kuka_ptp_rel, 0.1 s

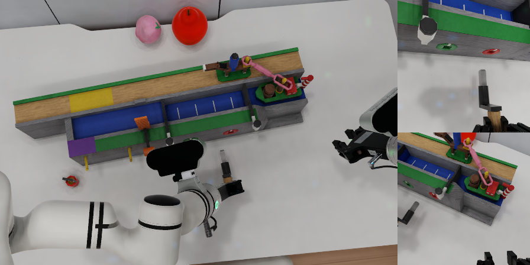R joints 23 50 -127 -119 67 49 22, 314 -250 170, 34 23 -91, 54 -84 -2, 27. L joints -59 -98 157 104 144 57 68, 261 -25 89, 22 -37 -90, 8 -92 39, 17. Camera 165 48 932, 25 -3 -97, -12 -99 0

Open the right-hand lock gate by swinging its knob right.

R: PTP_REL {A1 0.57, A2 0.85, A3 -0.16, A4 0.19, A5 -0.18, A6 -0.04, A7 -0.28}
R: GRIP(27.8)
L: PTP_REL {A1 0.69, A2 0.77, A3 0.22, A4 1.11, A5 0.32, A6 0.27, A7 -0.19}
L: GRIP(0.0)
